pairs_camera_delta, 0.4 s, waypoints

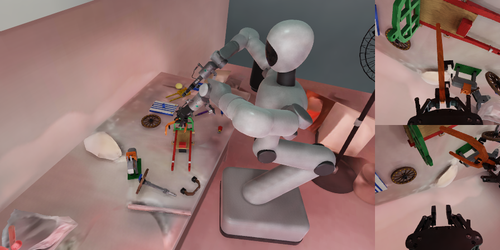R -15 -172 1290, -69 67 28, -11 29 -95, 19. L -53 -25 1203, -58 49 65, 22 86 -46, 10. Camera 1016, 0 -75 -66

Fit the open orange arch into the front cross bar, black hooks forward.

R: position x=+0 y=+0 z=+0 grip=+1 | L: position x=+18 y=-4 z=+27 rotation rx=-14.6 ry=+10.7 rz=+5.5 grip=-10
